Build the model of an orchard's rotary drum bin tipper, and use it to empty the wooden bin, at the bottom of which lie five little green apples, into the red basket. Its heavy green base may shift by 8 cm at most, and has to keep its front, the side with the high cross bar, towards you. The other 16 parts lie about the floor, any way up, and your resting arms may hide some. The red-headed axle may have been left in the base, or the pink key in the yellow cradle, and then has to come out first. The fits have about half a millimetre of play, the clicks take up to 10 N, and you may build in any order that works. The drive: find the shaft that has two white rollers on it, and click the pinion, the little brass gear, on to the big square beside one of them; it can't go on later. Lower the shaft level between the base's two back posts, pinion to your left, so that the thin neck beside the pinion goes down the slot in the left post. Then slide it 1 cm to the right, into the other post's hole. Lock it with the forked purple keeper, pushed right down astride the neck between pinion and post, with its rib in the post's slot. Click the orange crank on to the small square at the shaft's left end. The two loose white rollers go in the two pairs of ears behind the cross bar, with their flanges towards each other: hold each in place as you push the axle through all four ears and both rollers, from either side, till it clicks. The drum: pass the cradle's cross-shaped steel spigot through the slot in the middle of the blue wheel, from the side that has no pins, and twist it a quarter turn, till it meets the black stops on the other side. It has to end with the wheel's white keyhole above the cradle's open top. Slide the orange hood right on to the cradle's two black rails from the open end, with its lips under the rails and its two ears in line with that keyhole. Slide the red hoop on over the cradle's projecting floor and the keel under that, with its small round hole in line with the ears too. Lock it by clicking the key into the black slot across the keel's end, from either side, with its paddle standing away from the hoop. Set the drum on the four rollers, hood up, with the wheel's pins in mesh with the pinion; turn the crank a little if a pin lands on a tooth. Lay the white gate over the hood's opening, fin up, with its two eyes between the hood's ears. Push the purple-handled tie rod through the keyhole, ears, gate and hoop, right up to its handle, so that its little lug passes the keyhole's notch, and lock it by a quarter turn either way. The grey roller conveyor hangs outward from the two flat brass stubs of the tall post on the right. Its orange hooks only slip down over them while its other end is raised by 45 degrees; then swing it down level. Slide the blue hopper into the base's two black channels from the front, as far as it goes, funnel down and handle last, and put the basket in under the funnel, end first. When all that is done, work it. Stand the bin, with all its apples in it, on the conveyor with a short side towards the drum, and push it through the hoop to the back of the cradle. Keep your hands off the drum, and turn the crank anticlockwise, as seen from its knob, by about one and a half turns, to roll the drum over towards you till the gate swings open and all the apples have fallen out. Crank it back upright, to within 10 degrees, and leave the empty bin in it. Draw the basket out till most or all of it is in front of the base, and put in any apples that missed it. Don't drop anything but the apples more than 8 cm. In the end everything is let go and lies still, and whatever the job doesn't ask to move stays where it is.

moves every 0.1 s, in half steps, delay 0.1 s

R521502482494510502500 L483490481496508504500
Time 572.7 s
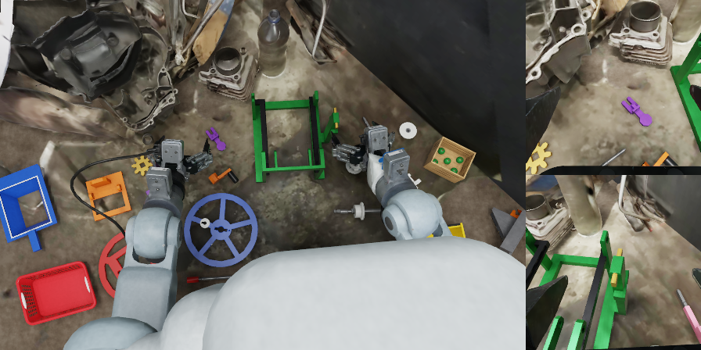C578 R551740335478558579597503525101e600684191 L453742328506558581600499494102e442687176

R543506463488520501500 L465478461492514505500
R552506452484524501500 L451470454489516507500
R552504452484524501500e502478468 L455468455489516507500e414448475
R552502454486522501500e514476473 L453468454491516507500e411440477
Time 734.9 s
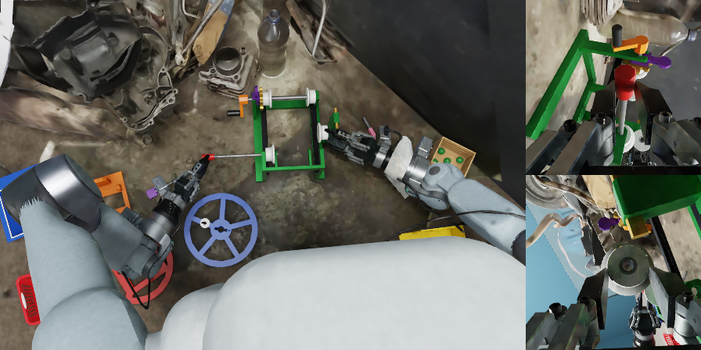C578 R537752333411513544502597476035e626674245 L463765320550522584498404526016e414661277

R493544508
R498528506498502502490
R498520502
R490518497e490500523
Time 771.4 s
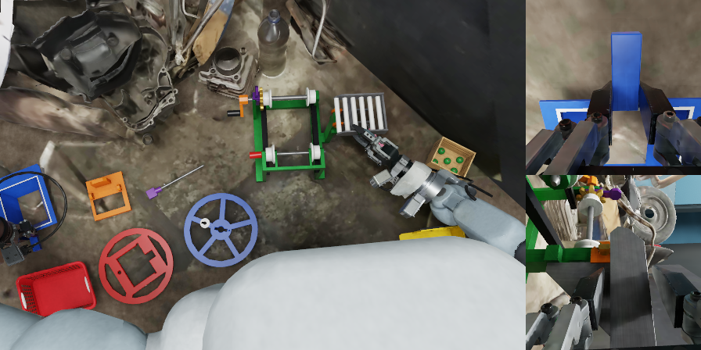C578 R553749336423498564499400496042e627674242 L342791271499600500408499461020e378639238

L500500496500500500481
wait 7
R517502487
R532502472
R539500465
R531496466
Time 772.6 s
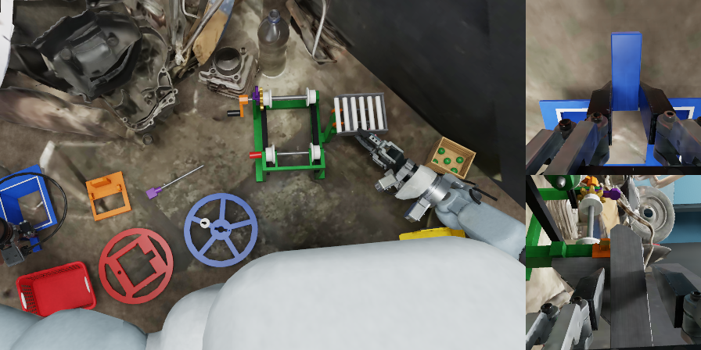C578 R557749333423498564499400496042e628673241 L342791271499600500408499461020e378639238

R520492473
R510470475
R502450472
R497462482
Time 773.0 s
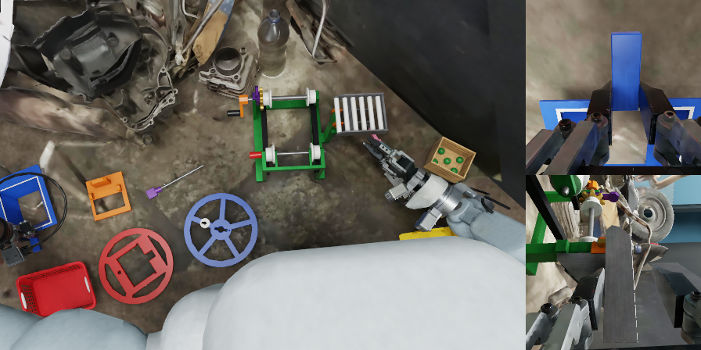C578 R562746327423499564498400496042e632669238 L342791271499600500408499461020e378639238

R491484491
R494494500
hold
hold
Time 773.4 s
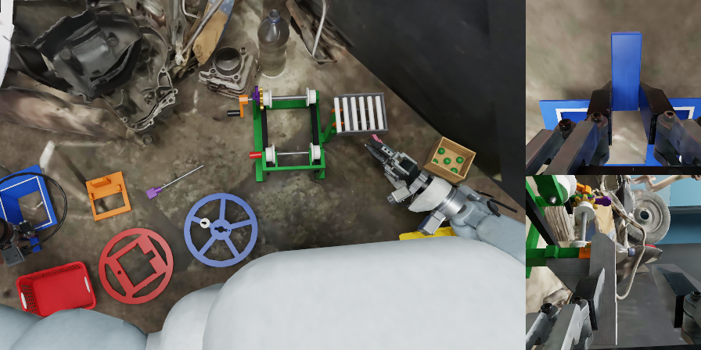C578 R561743325423498564499400496043e635665236 L342791271499600500408499461020e378639238

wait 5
R516496501
R530494502
R534494505
R520498504
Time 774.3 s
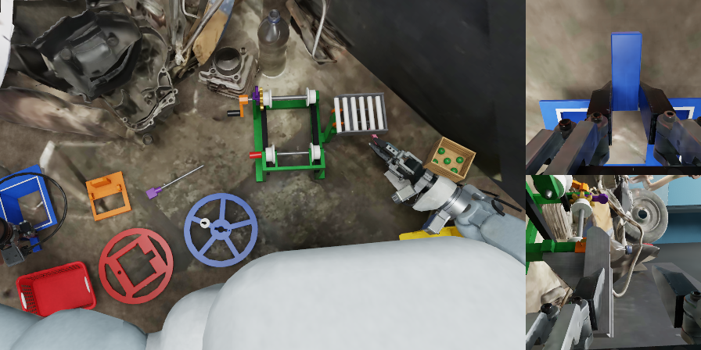C578 R564742325423498564499400495043e636664236 L342791271499600500408499461020e378639238

R514498501
R516496501
R518496503
R518496503
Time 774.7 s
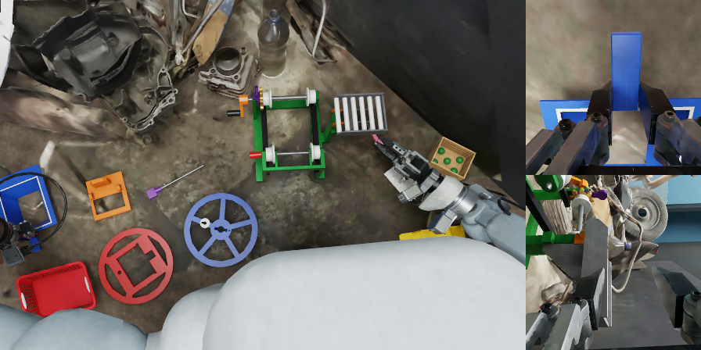C578 R567741325423498564499400496043e637663236 L342791271499600500408499461020e378639238

R516496503
R516496503
R512498503
R508498503
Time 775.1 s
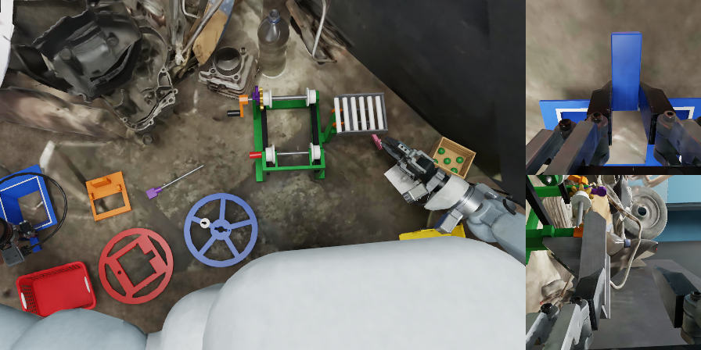C578 R570741326423498564499400496043e637662236 L342791271499600500408499461020e378639238

R504498502
hold
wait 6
L500468500
L500436500
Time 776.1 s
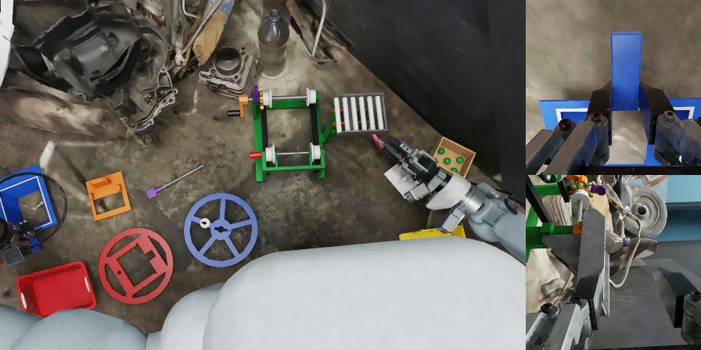C578 R571740326423498564499400496043e638662236 L342791271499600500408499461020e378639238

L517420513
L541424521
L560438523
L563448521
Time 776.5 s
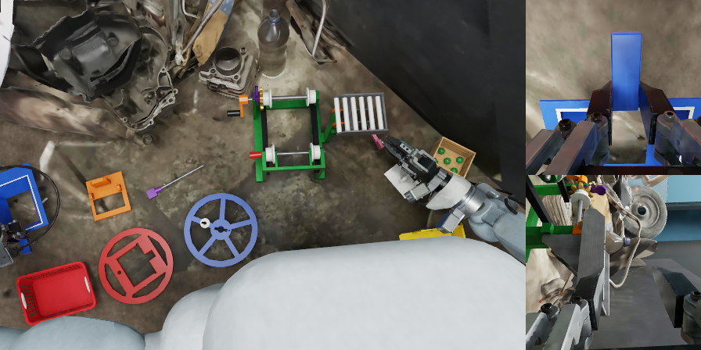C578 R571740326423498564499400496043e638662236 L343778269498600499408497460020e374626229

L573464516500506496490
L579474514500510496490
L581484510500512496490
L578490508500510496490
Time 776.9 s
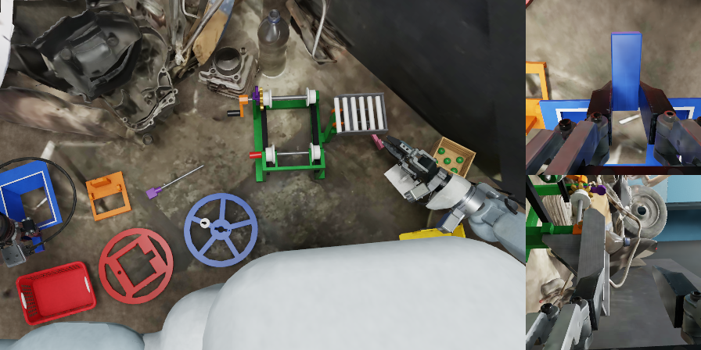C578 R571740326423498564499400496043e638662236 L357770269498600498407498464020e373620222

L578492508498510498490
L578494508498510498490
L580494508500510496490
L578494506500510496490
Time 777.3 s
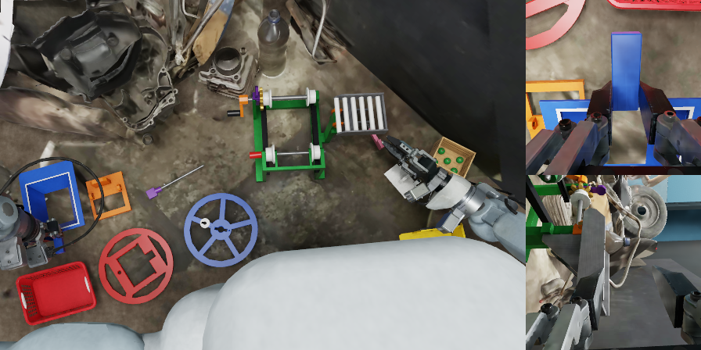C578 R571740326423498564499400496043e638662236 L372769269499600496404498471020e373619220

L578494504498510496490
L578496504498512498490
L578496504500512498490
L580498502500510496490
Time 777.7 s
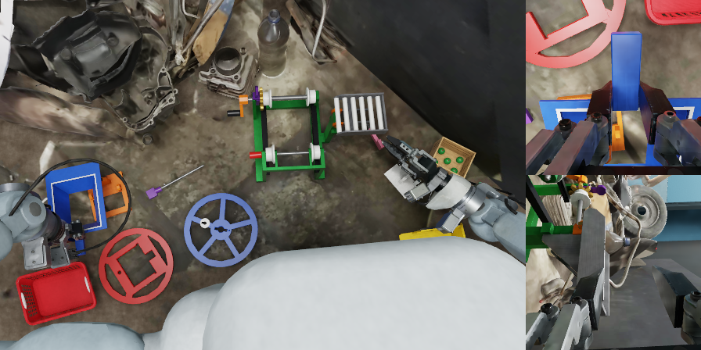C578 R571740326423498564499400496043e638662236 L386768268499600494402498479020e373620221

L579502496498506496490
L577502496500504498490
L577502494500506498490
L579504490498506498490
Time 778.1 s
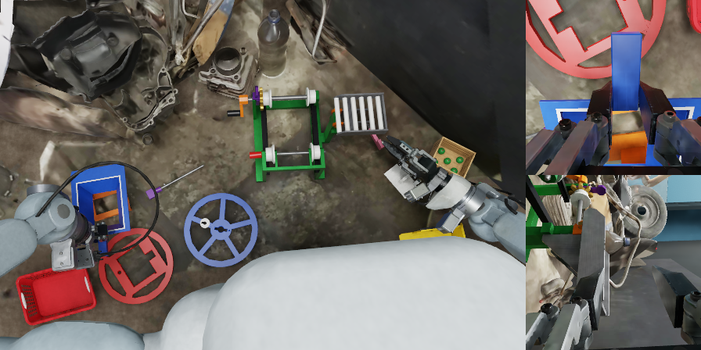C578 R571740326423498564499400496043e638662236 L400769267499600493402498483020e373621224

L577506492
L575506492500504496490
L575504490
L575504490500504498490
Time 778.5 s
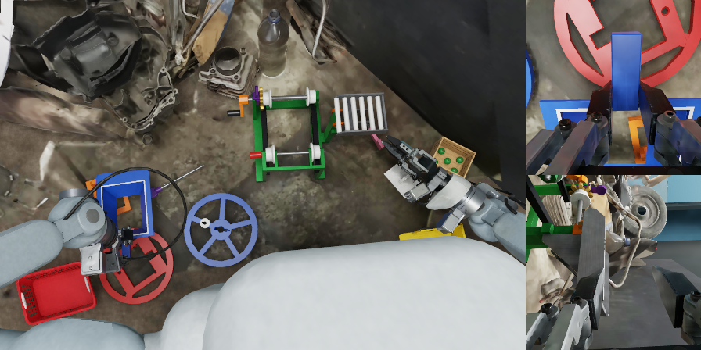C578 R571740326423498564499400496043e638662236 L413770265500600493401499485020e374624228

L577504490498506498490
L577504490
L575504492500504498490e510538521
L575506490e512542521
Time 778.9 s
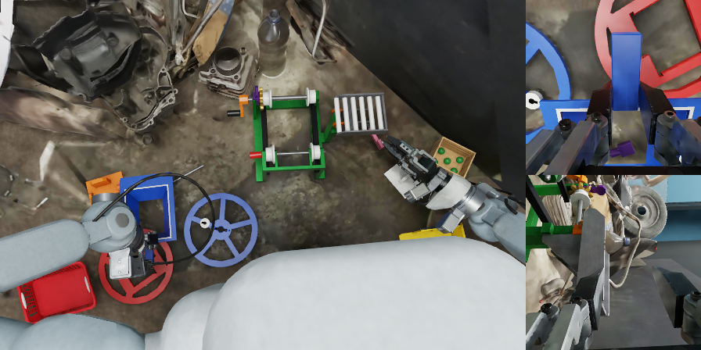C578 R571740326423498564499400496043e638662236 L428771262500600492401499488020e376631235

L577506492500504498490
L577504494500506498490
L575504494
L575504490498504498490
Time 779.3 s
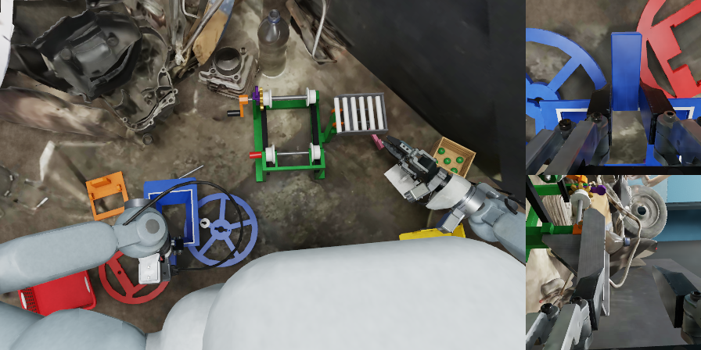C578 R571740326423498564499400496043e638662236 L443773259499600491400499491020e379639241

L575504490
L575504494500504496490
L573504493
L573504495500504498490
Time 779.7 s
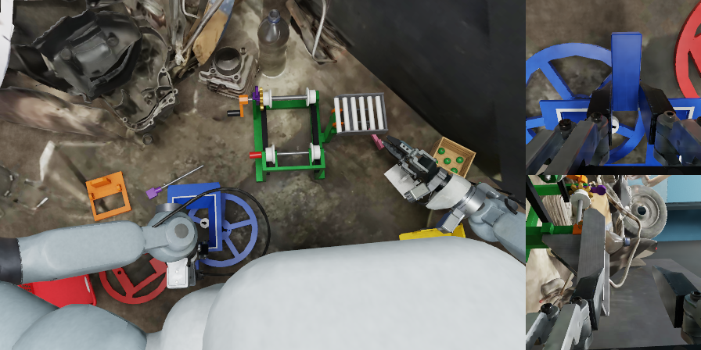C578 R571740326423498564499400496043e638662236 L457774256500600490400499494020e384647248

L576504498e538554525
L574506502e541554521
L572506503
L572506507
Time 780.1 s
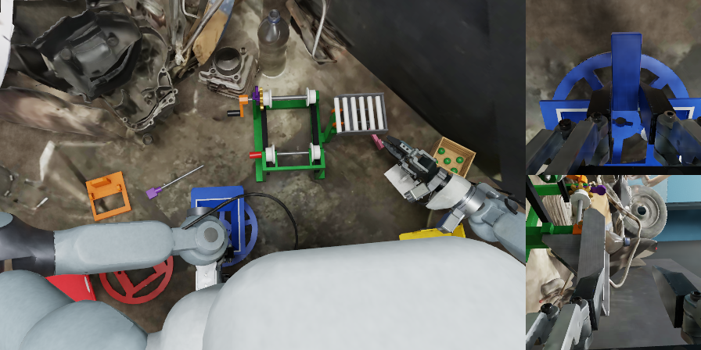C578 R571740326423498564499400496043e638662236 L471775255500599490400500496020e392657253

L571506509
L571508509
L571506509
L571504511
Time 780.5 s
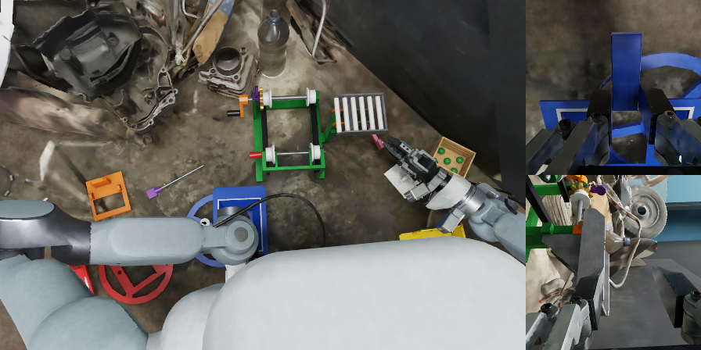C578 R571740326423498564499400496043e638662236 L486776255500599490400500496020e402666259

L571504511
L571502511
L569502509
L569502509e563518537
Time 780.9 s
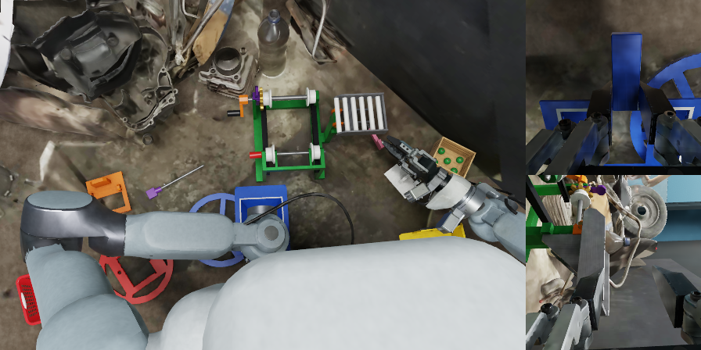C578 R571740326423498564499400496043e638662236 L500776256500599490400500496020e414673264

L542502507e541502535
L535500515
L537500513
L545498511
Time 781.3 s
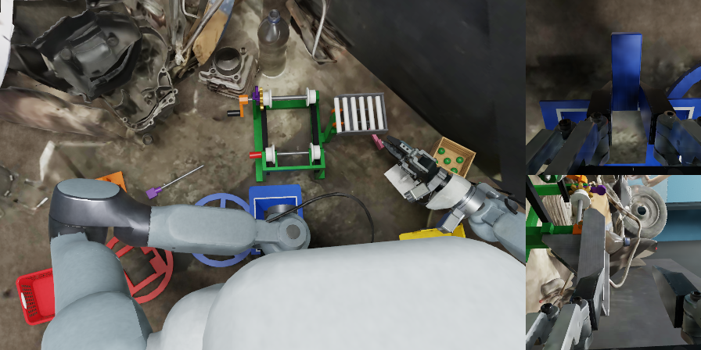C578 R571740326423498564499400496043e638662236 L510777256500599490400500496020e423676270

L527500510e530494526
L521500514506500500490e528490530
L518500521510500501490
L519498515508500501490
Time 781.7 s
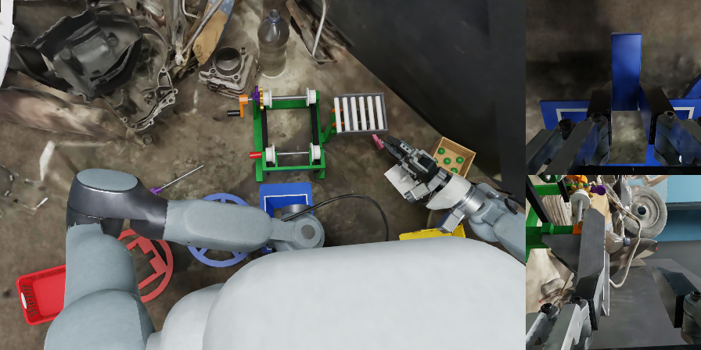C578 R571740326423498564499400496043e638662236 L515776258500600492400500495020e429676274

L515498513508500501490
L515498511508500499490e521492520
L515498509508500499490e522488524
L517498513508500501490
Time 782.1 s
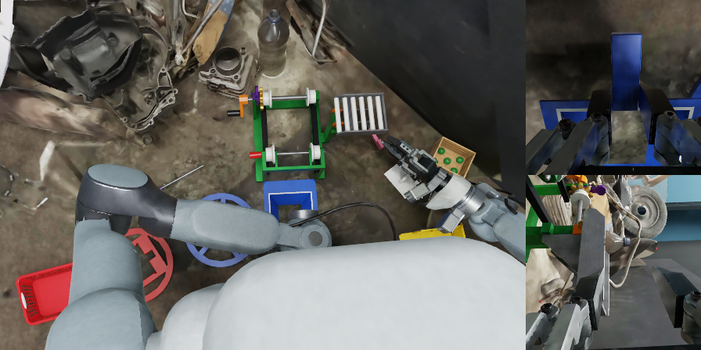C578 R571740326423498564499400496043e638662236 L518776259500600497400500495020e433676276

L515498511
L507498511
L501500508
L504498506
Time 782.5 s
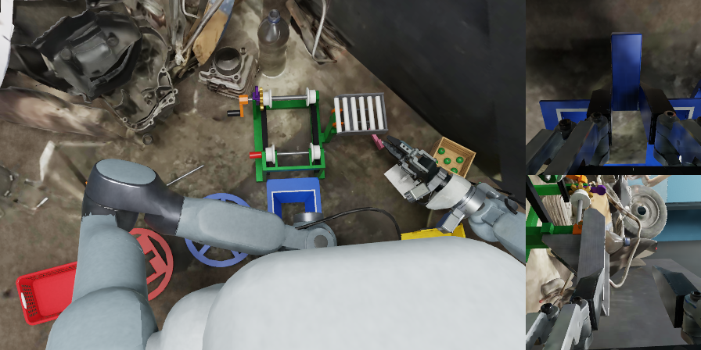C578 R571740326423498564499400496043e638662236 L520776260500600499400500495020e435675277

L503498508
L503498508
L504498506
L503498508
L503498508
L504498506
L504498506
L503500508
L503500508
L504498506
L504498506
L504498506
L506498506
L506498506
L504498506
L502498506
L502498506
L504500506
L504500506
L502498506
L504498504
L504498504
L504498504
L506498504
L505498508
L503498512
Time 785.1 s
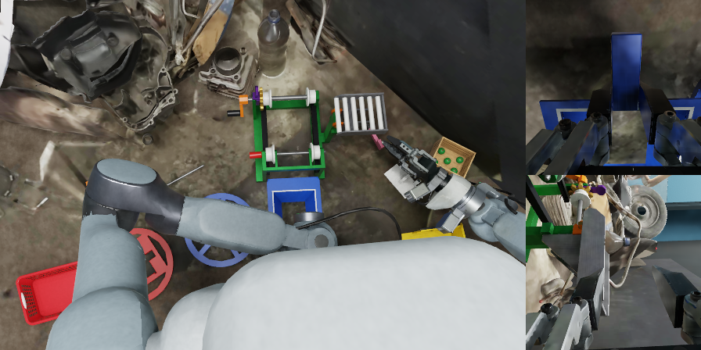C578 R571740326423498564499400496043e638662236 L520776260500600499400500495020e436675277

L501500516e505486516
L501500516e505484518
L501500518
L499500514
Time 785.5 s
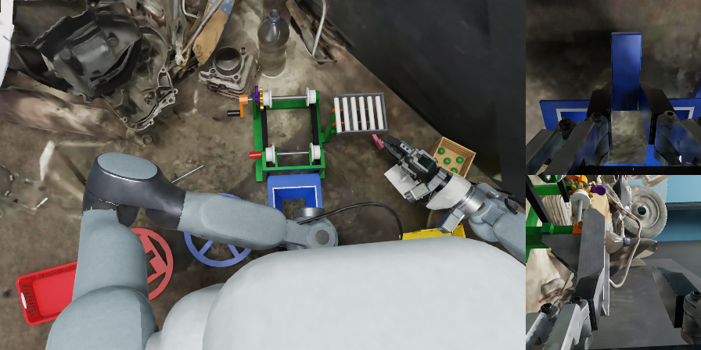C578 R571740326423498564499400496043e638662236 L520776263500600500400500495020e436673280

L501500512
L501500512
L501500512
L501500512
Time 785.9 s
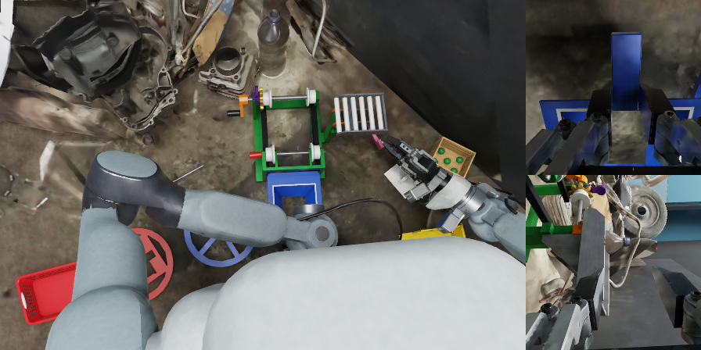C578 R571740326423498564499400496043e638662236 L520776264500600500400500495020e436673280

L501500512e503488512
L501500512e503488514
L499500514
L501500514
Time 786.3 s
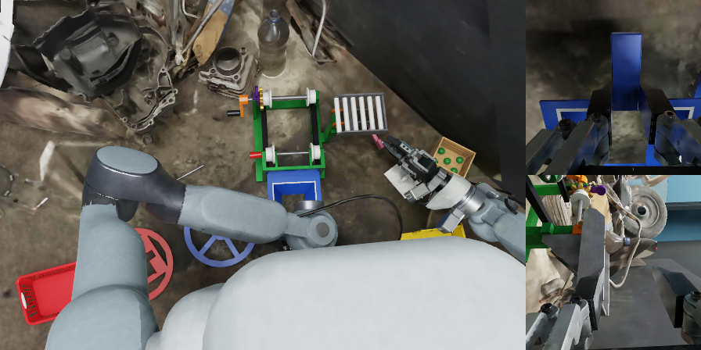C578 R571740326423498564499400496043e638662236 L520776266500600499400500495020e437671282

L501502516
L501502516
L503502516
L503502516
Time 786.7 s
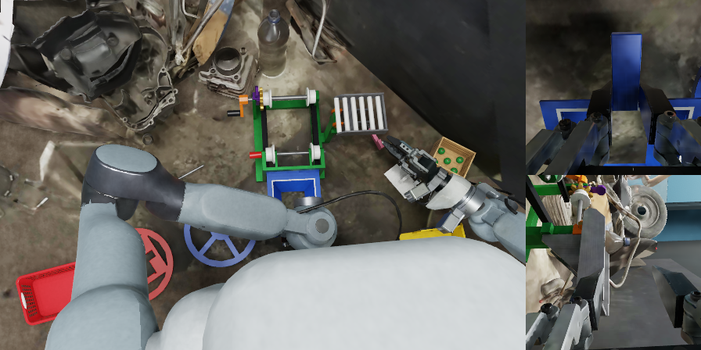C578 R571740326423498564499400496043e638662236 L520776268500600500400500495020e437671282

L503502518
L503502516
L503500516
L501500514
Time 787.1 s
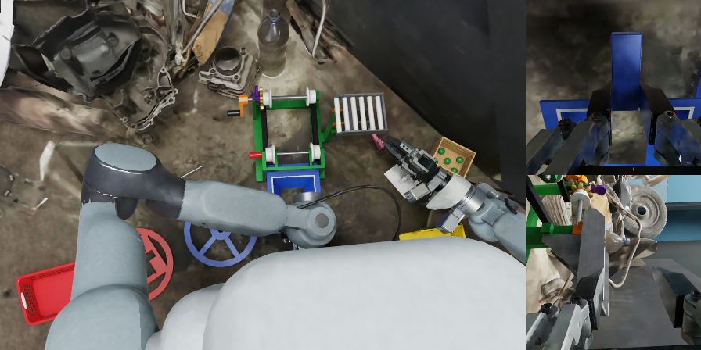C578 R571740326423498564499400496043e638662236 L520777270499600500400499495020e437670283

L503500514
L503500512
L501498512
L501498512
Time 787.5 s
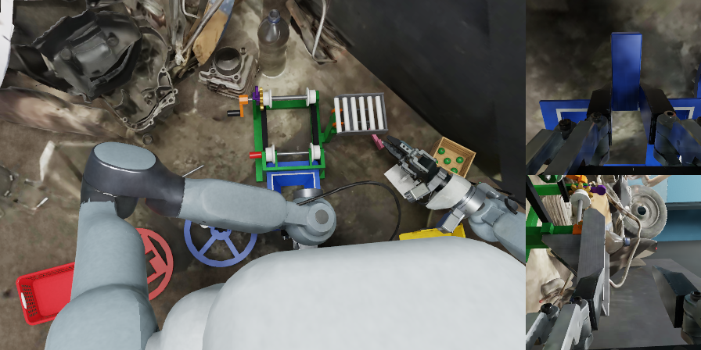C578 R571740326423498564499400496043e638662236 L520777272499600500400499495020e436670283

L503498514
L503500514
L503500514
L503498514
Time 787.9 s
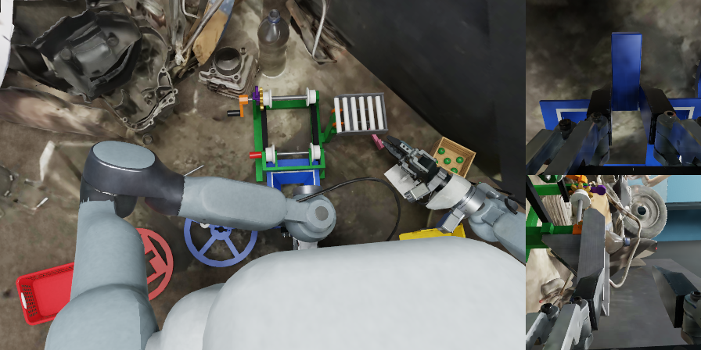C578 R571740326423498564499400496043e638662236 L520777273500600500400500495020e436670283

L503498516
L503498516
L503498516
L503500516
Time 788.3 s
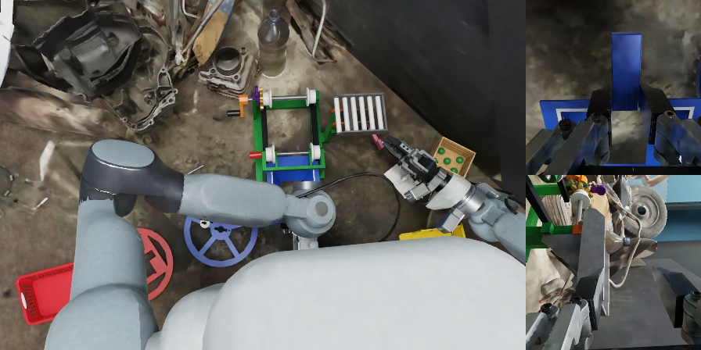C578 R571740326423498564499400496043e638662236 L520777275499600499400499495020e436669284

L503500518
L503498516
L503498516
L503498516
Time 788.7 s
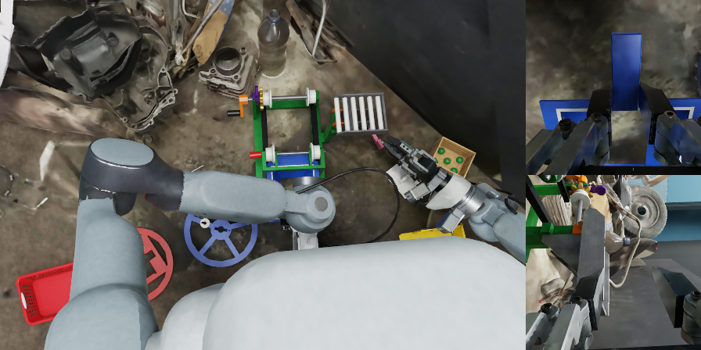C578 R571740326423498564499400496043e638662236 L520777277499600499400499495020e436669284

L503498518
L503498516
L503498518
L503500518
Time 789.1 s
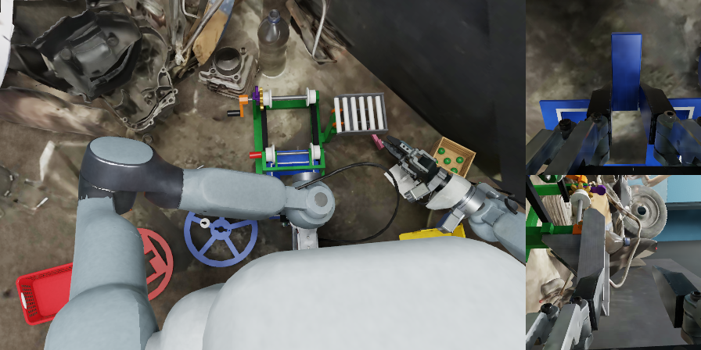C578 R571740326423498564499400496043e638662236 L519777279499600499400499495020e436668285

L503500516
L503498514
L501498512
L503498512
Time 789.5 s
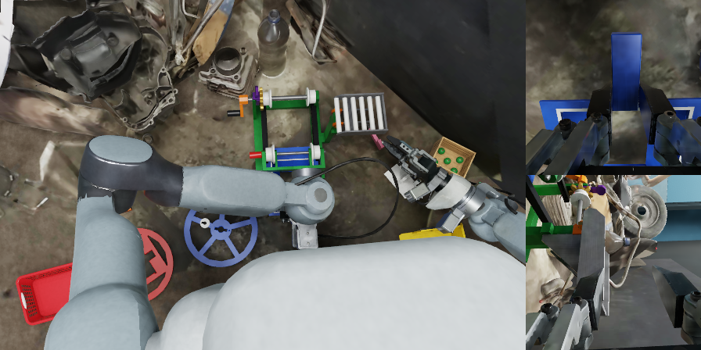C578 R571740326423498564499400496043e638662236 L519777281500600500400499495020e436667285

L503498510
L504498506
L502498506
L502498506
L504498506
L504498506
L502498506
L502498506
L504498506
L504500506
L502500506
L502498506
L504498504
L504498504
L502498504
L502498504
L502498504
L504498504
L504498504
L502498504
L502498504
L502498504
L502498504
L504498504
L502500504
hold
L502498504502500498517
L504498504502500498517
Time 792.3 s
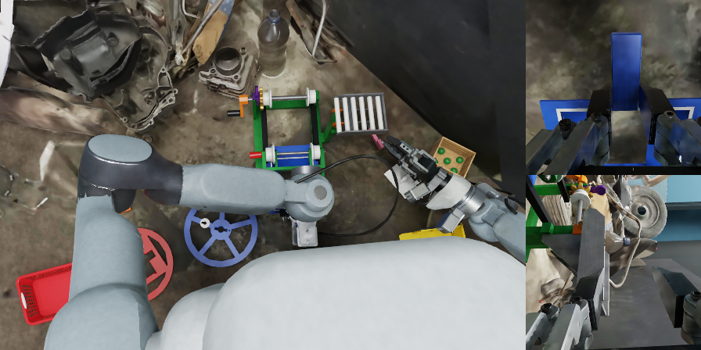C578 R571740326423498564499400496043e638662236 L519776283500600500400500495020e436667285

L502498500500500500515
L500500498500500500505
L500474498
L500446498
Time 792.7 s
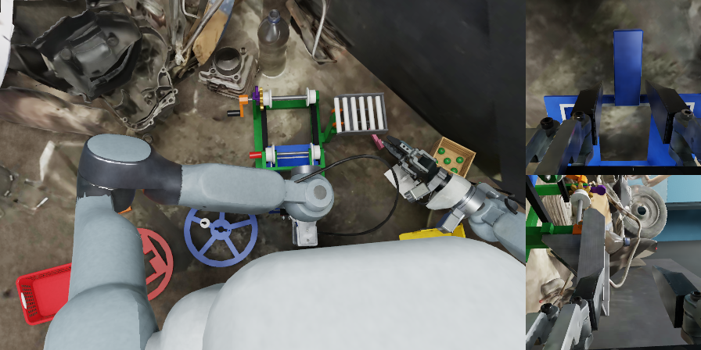C578 R571740326423498564499400496043e638662236 L520776283500600500400500495036e436667286

L484446499500490496500
L464460495498480494500
L445480490496472494500
L445488490499468490500e422480470
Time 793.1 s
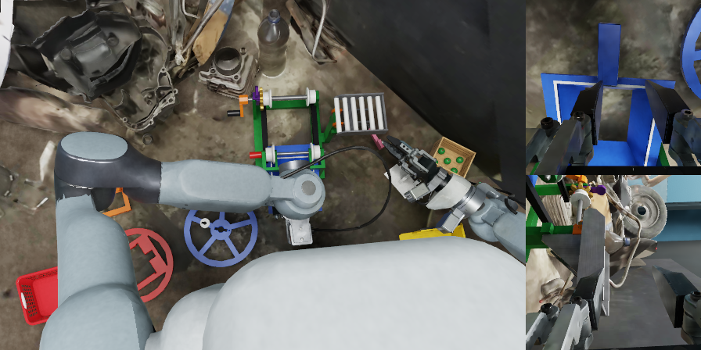C578 R571740326423498564499400496043e638662236 L515767283502600501401502488036e429663285

L439496485499468490500e419480460
L437496485499470492500
L439498485497468490500
L439496485497468490500
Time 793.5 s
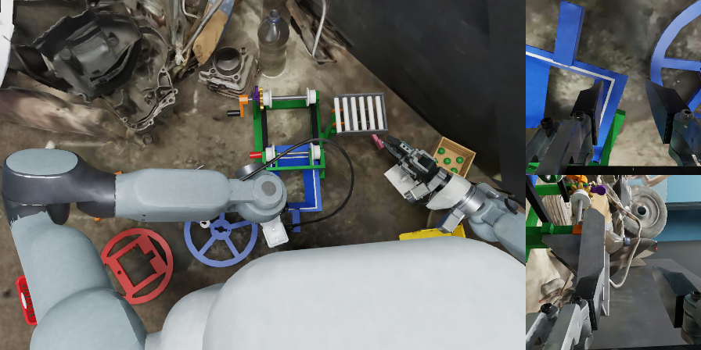C578 R571740326423498564499400496043e638662236 L503765283509600502407509465036e412659277

L443498488499470492500
L455498487499474492500
L463498487496480494500
L479498490498490498500
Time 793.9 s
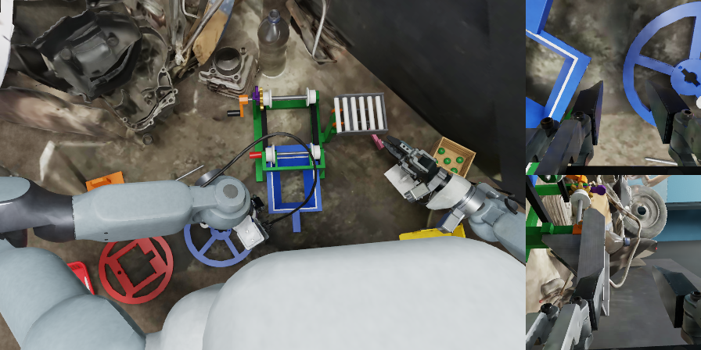C578 R571740326423498564499400496043e638662236 L491764281515599504418515445036e397656264

L484500495500490498500
L483500493498488496500
L479502492498490498500
L484500495498492498500
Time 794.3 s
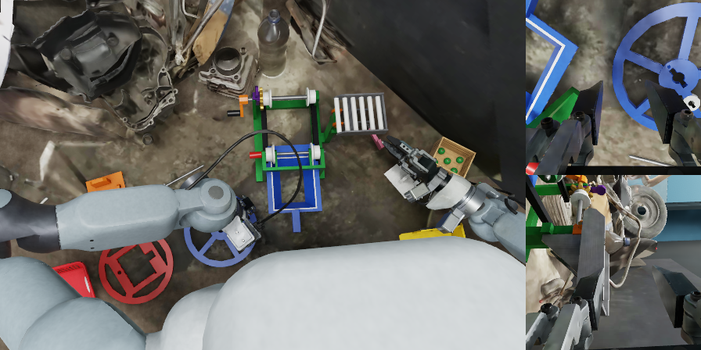C578 R571740326423498564499400496043e638662236 L487764281517598505423516438036e393654259

L486500493498492498500
L484502495498492498500
L486502493498492498500
L488500493500494498500e490502477
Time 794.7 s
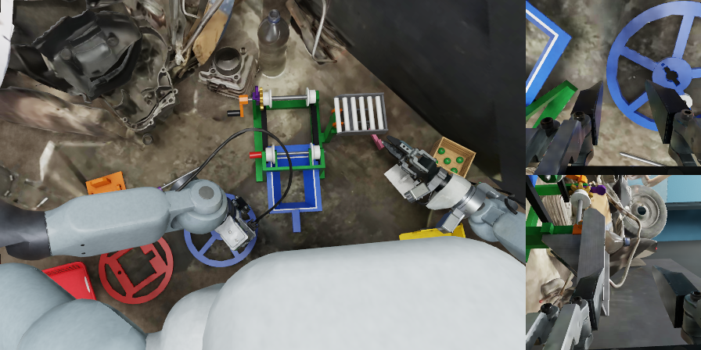C578 R571740326423498564499400496043e638662236 L484764281518598505427517434036e390652256

L494500494e495504484
L498502494
L500502496
L500502496
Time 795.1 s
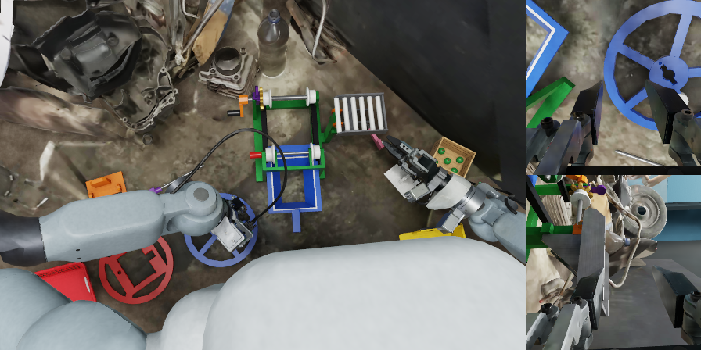C578 R571740326423498564499400496043e638662236 L483764280519598506428518433036e389652253

L500502496
L500502496
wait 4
L489488513498484496500
L478476528499470492500
L469468540501464492500
L473468538501464492500
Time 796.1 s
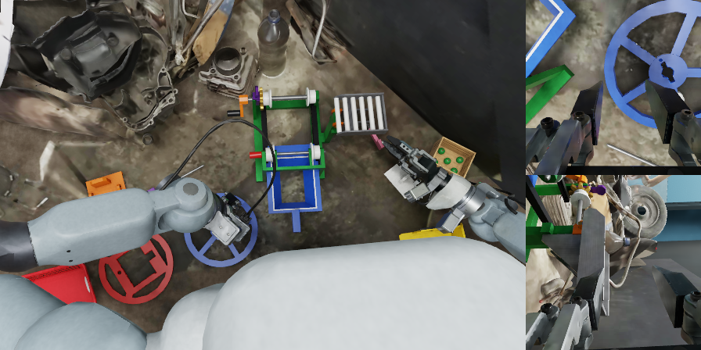C578 R571740326423498564499400496043e638662236 L480761283522597508439520423036e386650250

L473468536501464490500
L473468536499464490500
L471470536499464490500
L473468540501466490500
